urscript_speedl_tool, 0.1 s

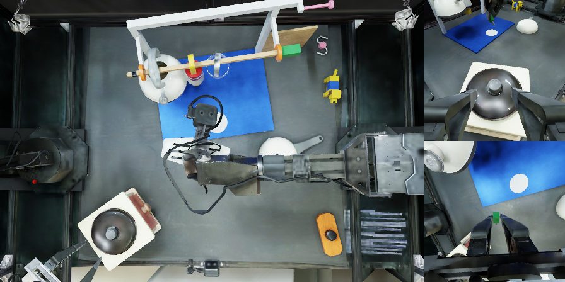R -63 732 33, -21 93 29, 96 26 -14, 14. L -294 685 -225, 59 51 62, 72 1 -70, 46. Camera 870, -1 100 6, 100 1 0

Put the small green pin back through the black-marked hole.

speedl(in_tool([0.088, -0.070, -0.059, 0.24, 0.50, -0.44]), a=5) # right
rq_move(255) # right
speedl(in_tool([0.000, 0.000, 0.000, 0.00, 0.00, 0.00]), a=5) # left
rq_move(65) # left
